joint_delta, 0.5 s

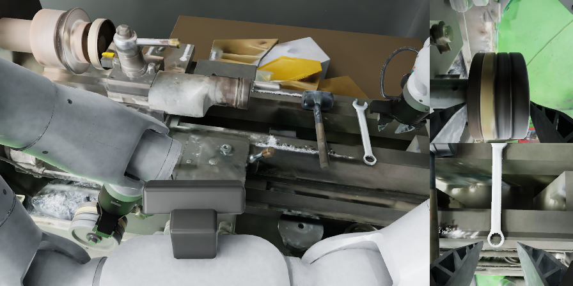R joints 80 -55 -107 -98 147 47 0, 416 -431 91, 30 -6 -95, -17 -99 1, 35. L joints -78 -79 57 -141 -81 45 -41, 218 197 35, 8 44 -90, -98 17 0, 57. Camera -153 -14 676, 67 -2 -74, -1 -100 2

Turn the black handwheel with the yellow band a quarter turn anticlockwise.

R500500500500500500500501 L383664722493639287421459
